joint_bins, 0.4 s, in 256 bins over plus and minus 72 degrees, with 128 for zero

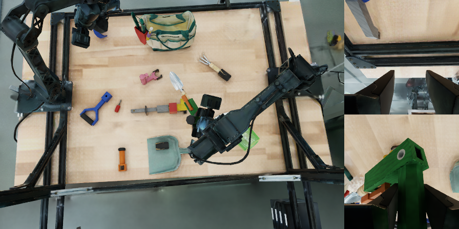R joints 35 118 106 -76 30 -132, -157 -74 153, 41 31 -86, -90 29 -33, 25. L joints 47 105 76 -85 -28 45, 227 349 121, 6 59 -81, -100 8 -2, 32. Camera -319 11 986, 22 -1 -98, -6 -100 -1

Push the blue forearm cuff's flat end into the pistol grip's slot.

128 128 128 128 128 128 0 133 151 149 132 127 134 124
